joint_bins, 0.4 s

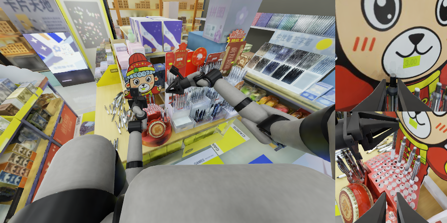R joints -34 25 -28 -102 16 36 -58, 579 46 332, 12 84 -53, 99 -15 -1, 10. L joints 19 1 2 -124 -3 12 -3, 608 219 286, 100 6 5, 6 -100 1, 12. Torso joints 709. Base. Camera 64 63 676, 71 -3 -71, -2 -100 2

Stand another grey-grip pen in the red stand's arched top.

128 128 128 128 128 128 128 31 129 128 128 134 128 121 128 0 128 128 128 128
